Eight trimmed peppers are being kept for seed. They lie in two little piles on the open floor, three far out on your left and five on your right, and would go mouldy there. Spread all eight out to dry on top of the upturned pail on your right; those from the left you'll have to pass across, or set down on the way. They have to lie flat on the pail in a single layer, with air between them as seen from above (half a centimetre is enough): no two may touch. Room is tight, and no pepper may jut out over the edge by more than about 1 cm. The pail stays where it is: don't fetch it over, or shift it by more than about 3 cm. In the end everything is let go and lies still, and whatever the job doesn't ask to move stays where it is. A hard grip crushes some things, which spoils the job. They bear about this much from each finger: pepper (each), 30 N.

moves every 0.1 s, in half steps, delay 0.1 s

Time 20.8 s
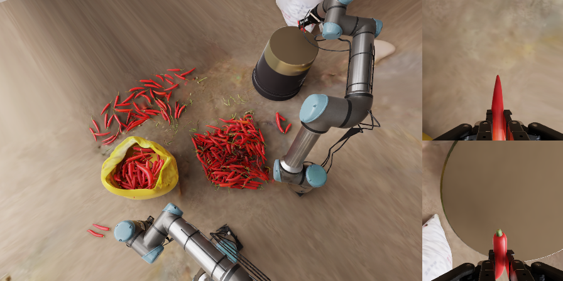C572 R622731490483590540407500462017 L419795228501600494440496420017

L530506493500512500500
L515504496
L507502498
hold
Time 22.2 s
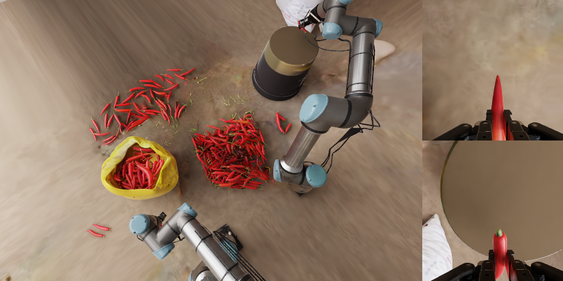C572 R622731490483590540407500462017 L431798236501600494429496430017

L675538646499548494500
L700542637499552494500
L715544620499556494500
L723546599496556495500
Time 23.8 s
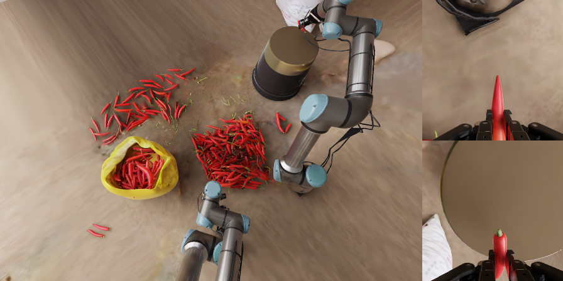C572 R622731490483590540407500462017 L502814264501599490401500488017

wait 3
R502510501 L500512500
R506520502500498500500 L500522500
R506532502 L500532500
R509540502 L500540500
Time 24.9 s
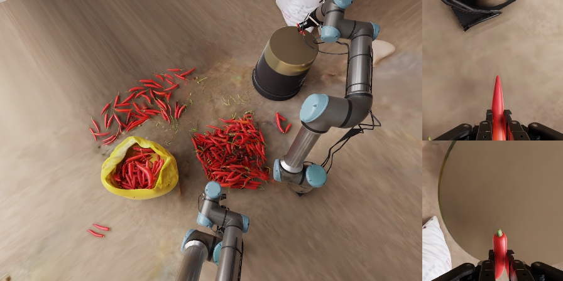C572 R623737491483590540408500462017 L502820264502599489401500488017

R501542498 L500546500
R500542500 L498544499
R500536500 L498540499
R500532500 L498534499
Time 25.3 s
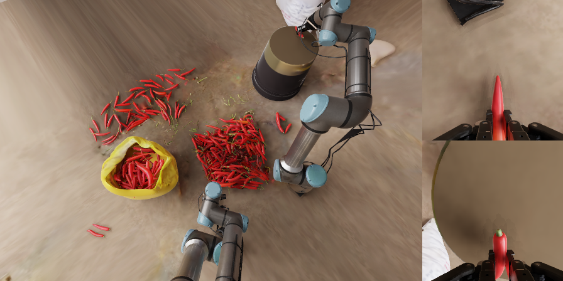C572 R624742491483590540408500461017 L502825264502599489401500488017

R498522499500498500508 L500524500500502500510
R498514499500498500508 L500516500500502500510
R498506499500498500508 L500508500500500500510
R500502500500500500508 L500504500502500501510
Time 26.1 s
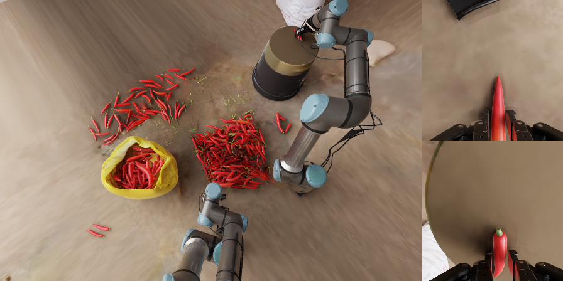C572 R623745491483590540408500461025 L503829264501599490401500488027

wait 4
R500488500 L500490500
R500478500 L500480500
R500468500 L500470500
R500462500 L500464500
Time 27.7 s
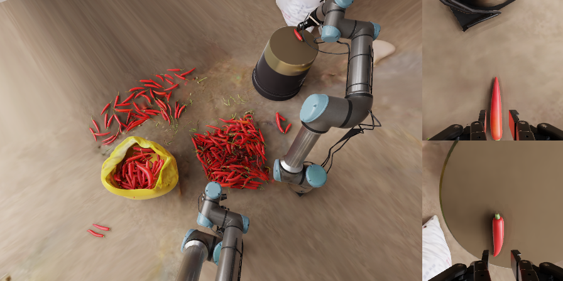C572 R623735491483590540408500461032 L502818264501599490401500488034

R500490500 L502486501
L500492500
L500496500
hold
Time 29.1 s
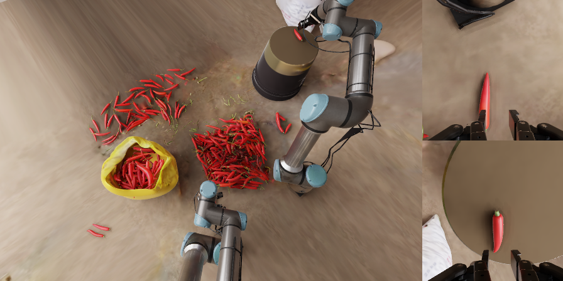C572 R623733491483590540408500461032 L495814265502600491402500481034

L320450480505452504500
L302446462505448504500
L288444439505446504500
L282442414505444504500
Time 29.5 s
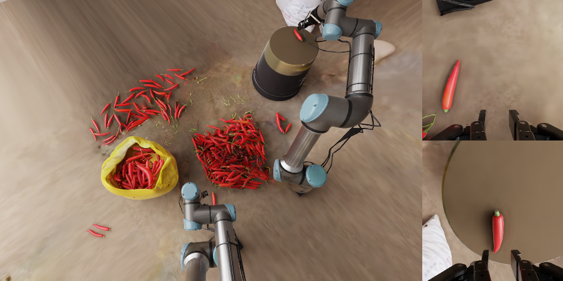C572 R623733491483590540408500461032 L475808264503600493407500463034

L283442390504444505500
L292442367502444504500
L307444351501446506500
L329448342501450506500
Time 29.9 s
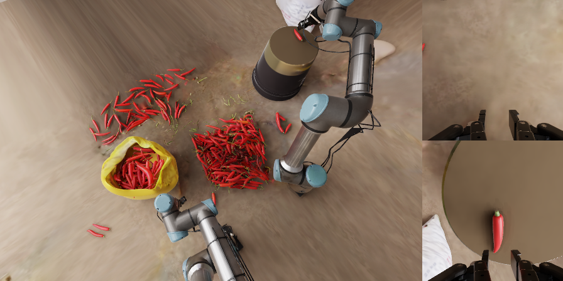C572 R623733491483590540408500461032 L449801253502600496418499442034

L351454341501454506500
L379460352500460503500
L407468371500468503500
L436476402499476502500
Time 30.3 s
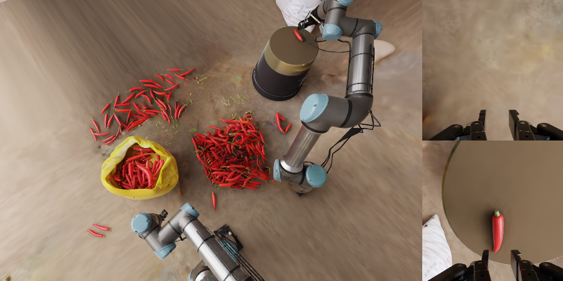C572 R623733491483590540408500461032 L430796234501600496431498427034

L461484436499484502500
L479490462500492500500
L490494480
L494498491
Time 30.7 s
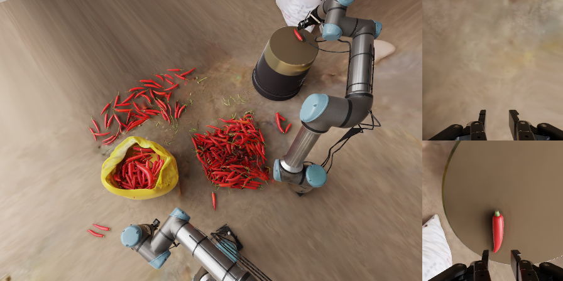C572 R623733491483590540408500461032 L424793225500600496437497422034

L498500496
hold
hold
hold
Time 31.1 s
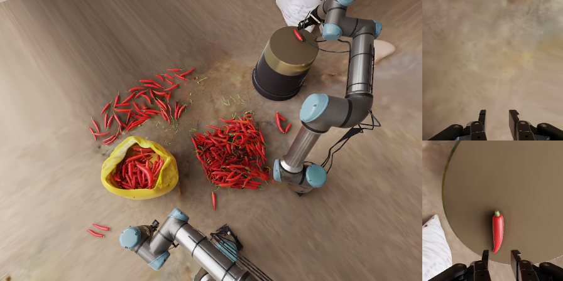C572 R623733491483590540408500461032 L423793224501600496438498422034

L489496504500498500500
L459490514500492500500
L411484529502486501500
L356480542502478501500
L297486551502470501500
L247502551503462502500
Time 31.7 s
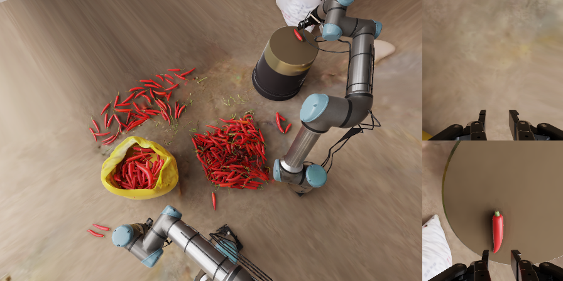C572 R623733491483590540408500461032 L414792227501600497442498419034

L290508538502470501500
L264530528502466501500
L248556514502464501500
L297550508502470501500
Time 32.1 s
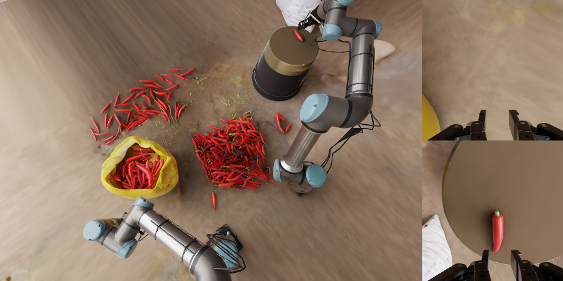C572 R623733491483590540408500461032 L387792232501600498454498411034

L279574495502468501500
L279592482503468502500
L280606470503468502500
L302608464503470502500
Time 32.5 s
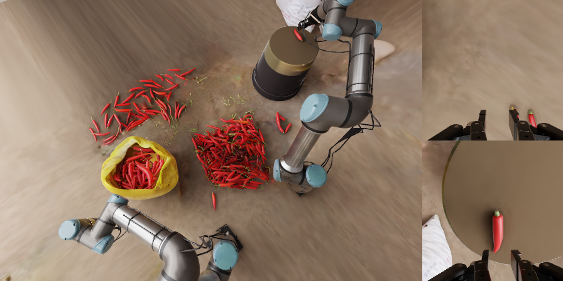C572 R623733491483590540408500461032 L360800232500600499466499406034

L345592467502476501500
L399564475502484501500
L442540484500490500500
L470522493
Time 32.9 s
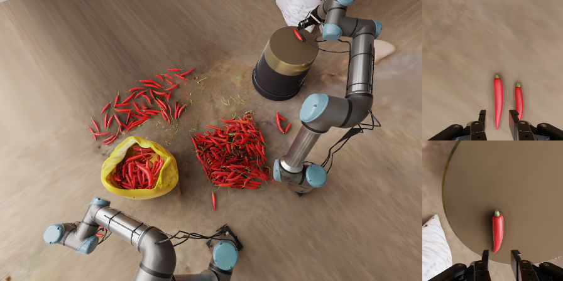C572 R623733491483590540408500461032 L340811229500600500476500403034

L485510496
L493506500
hold
hold
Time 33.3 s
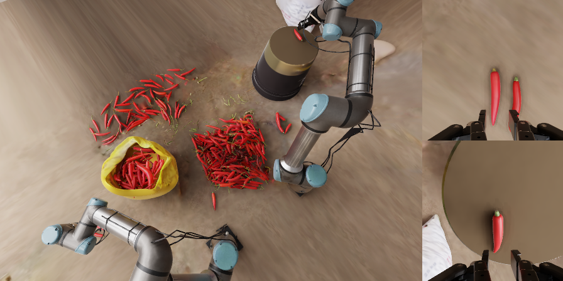C572 R623733491483590540408500461032 L337813228500600500477500403034

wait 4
R500500493
R502496467497508500500
R504494431494516501500
R508496386492526501500
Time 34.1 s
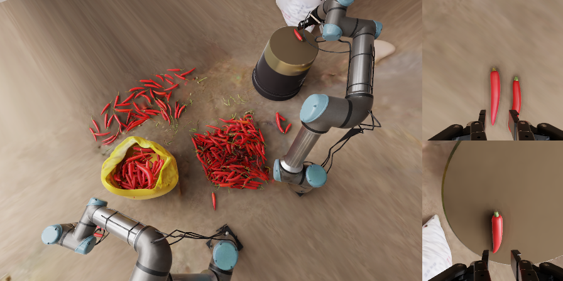C572 R623732490483590540408500462032 L337813228500600499478499403034

R509500342492536501500
R509510304490544500500
R508522276489548502500
R506536262489552502500
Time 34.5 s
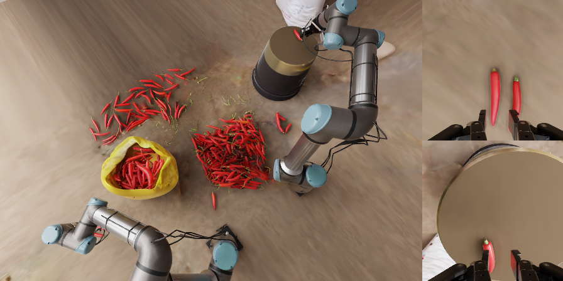C572 R624732473488591539403498475032 L337813228500600499478499403034

R506550262490550500500
R505558276490548500500
R504558308493540500500
R503550352494532501500
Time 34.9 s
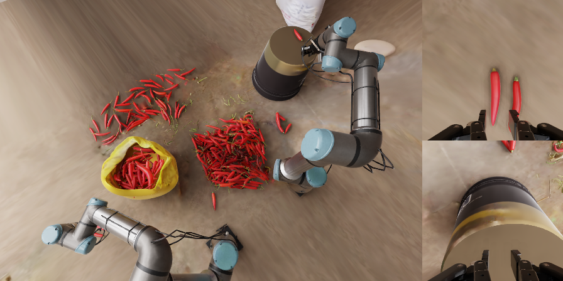C572 R625736445496593536400497495032 L337813228500600499478499403034

R502536404496520499500
R502524444497512500500
R502514471498506499500
R501508486
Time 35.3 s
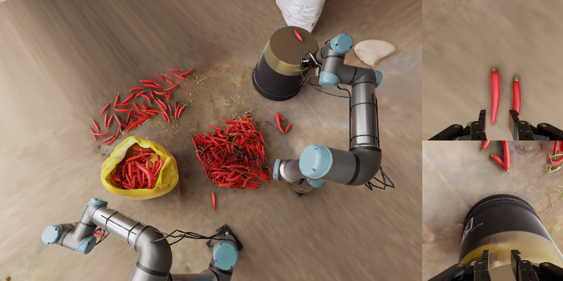C572 R625741431500594535400498505032 L337813228500600499478499403034

R500504493
R501504496
hold
hold
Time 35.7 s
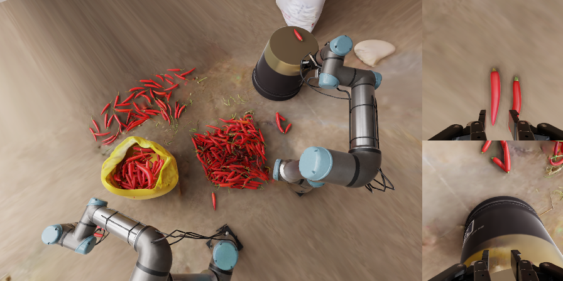C572 R625742429500594535400498506032 L337813228500600500478500403034

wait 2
R500506500500502500500
R502530491499506502500
R501564478499514502500
R503604460497522500500
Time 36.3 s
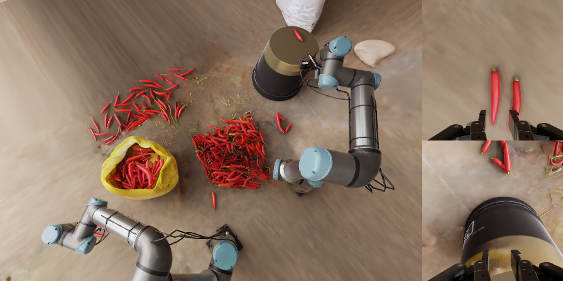C572 R625743429501594535400498507032 L337813228500600500478500403034

R504644438497530500500
R503678415496538499500
R503704392497544498500
R502720367497548498500
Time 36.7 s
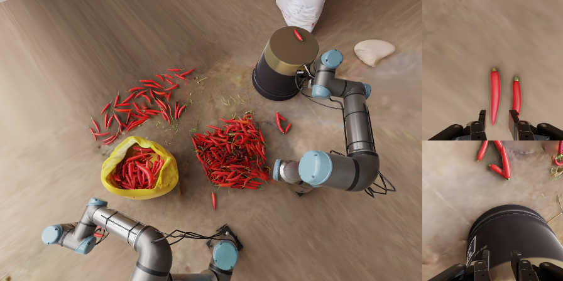C572 R626759422504594533402498519032 L337813228500600500478500403034

R501670391498538499500
R501672376500538497500
R500670363500538497500
R498676346500542497500
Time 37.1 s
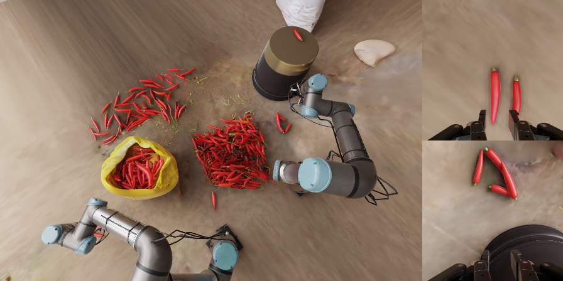C572 R626782408511595531407499536032 L337813228500600500478500403034

R498672336501542498500
R497654340502540497500
R498626359502534497500
R499592392501524498500
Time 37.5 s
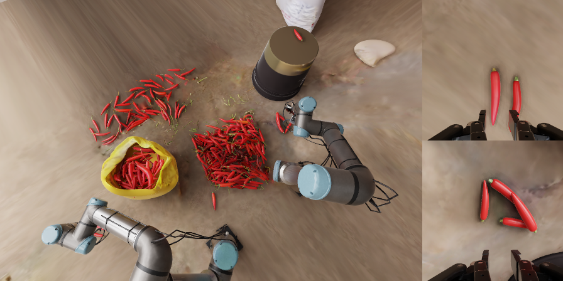C572 R625803390517594529414500551032 L337813228500600500478500403034

R499558427501516498500
R500532457500508500500
R498516479
R500508490
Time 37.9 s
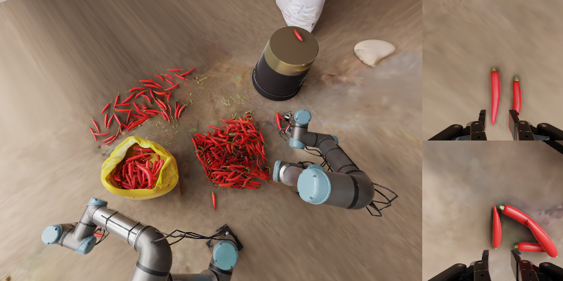C572 R625811379520594528418500558032 L337813228500600500478500403034

R500504497
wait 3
R498510499 L507508498
R497522498 L512518497
R496532495 L518528496
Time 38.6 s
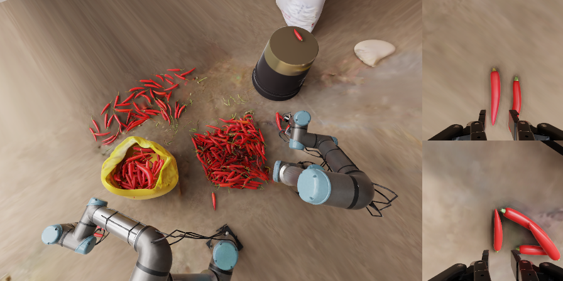C572 R625812378520594528419500558032 L337813228500600500478500403034

R495538494 L521534496
R495542494 L521536496
R494544495 L521536496
R495546496 L518538496
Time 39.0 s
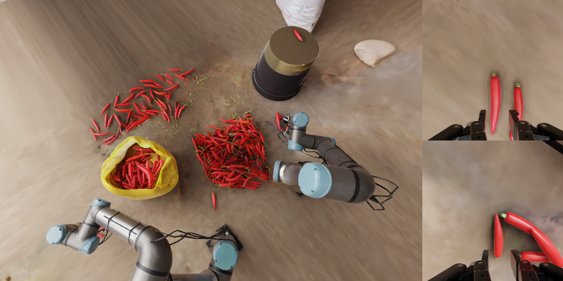C572 R625817378520594527419500558032 L339818227500600499478499403034

R497546498 L517540498
R500546503 L511542498
R504546505 L508544499
R506544509 L506548499
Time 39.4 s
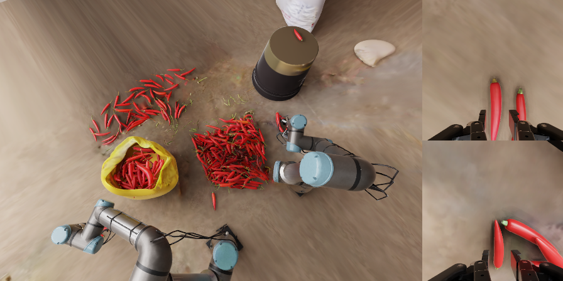C572 R624822378520594527419500558032 L341822227500600500478500403034

R507544510 L504546501
R507538510 L503542500
R506532509 L502536501
R505522506500500500483 L502526501500502500483
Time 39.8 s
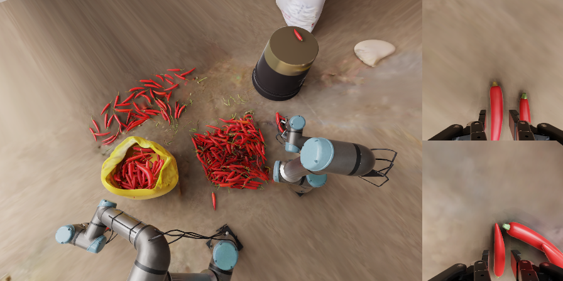C572 R625827379520594527419500558032 L341827227500600500478500403034

R502514504500500500483 L502516501500500500483
R502508501500500500483 L502510501500500500483
R500504500 L502506501
L500504500500500500491
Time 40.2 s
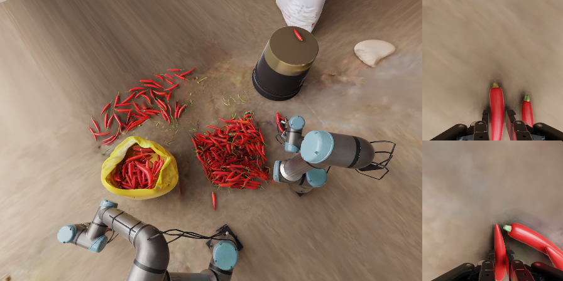C572 R626829379520594527419500558016 L341830227500600500478500403021

hold
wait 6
R500490500 L503490500
R500480500 L503480500
R502470501 L503470500
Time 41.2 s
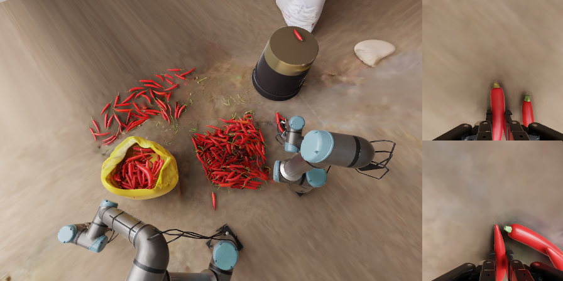C572 R625829379520594527419500558015 L341830227500600500478500403017

R502464504 L500462500
R500460503 L497456500
R499458502 L496454502
R497458500 L496452502
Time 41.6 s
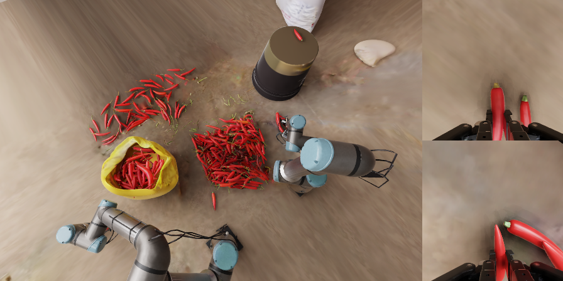C572 R626826379520594527419500558015 L342827227500600499478499403017

R497458498 L496452502
R494458495 L497452500
R493460492 L497452500
R491460488 L497452500
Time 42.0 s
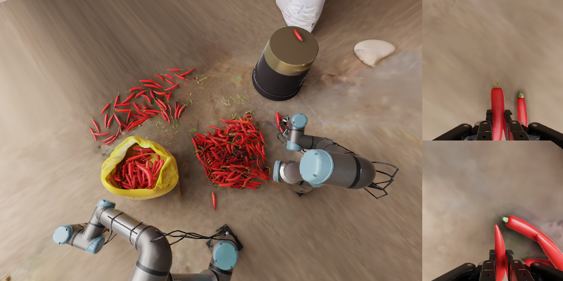C572 R625821379520594527419500558015 L342822227500600499478499403017

R490462487 L497452500
R493470490 L497462500
R495480494 L497470500
R497488498 L497480500
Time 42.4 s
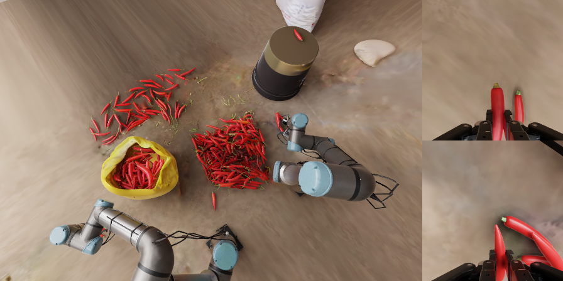C572 R624817377520594527419500558015 L342818227500600499478499403017

R498492499 L496486502
R500494500 L496490502
R499496502 L497490500
L497492500
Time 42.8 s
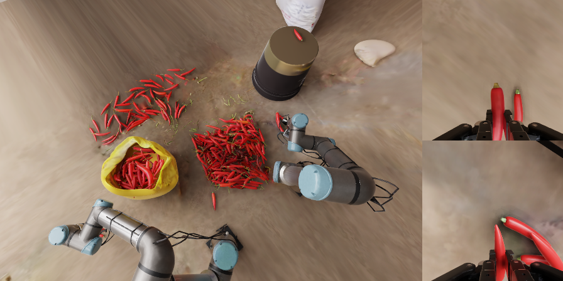C572 R624816376520594527419500558015 L342816227500600499478499403017

L497494500
hold
hold
hold
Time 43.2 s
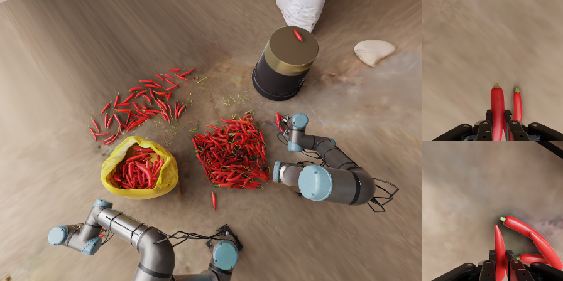C572 R623816377520594527419500558015 L342815227500600500478500403017

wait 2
R502496507
R501478528500498500500
R500452557500494500500
R497418590500490500500
R493382622500486500500
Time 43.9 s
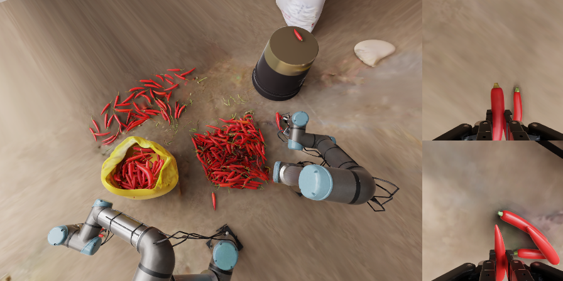C572 R624813380520594528418500558015 L341815227500600500478500403017

R489344644499482502500
R485312656499480502500
R480284657499478502500
R481326618499482502500
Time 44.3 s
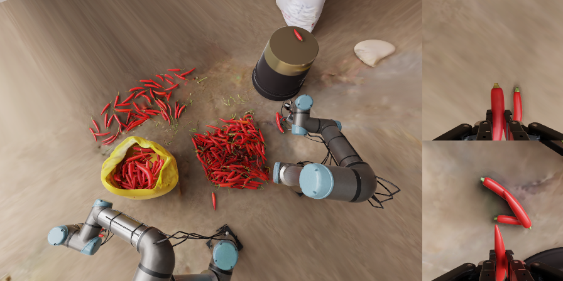C572 R623796397518594529415500552015 L341815227500600500478500403017

R477312608499480502500
R474304595497480500500
R470286587498480499500
R467282575498480499500
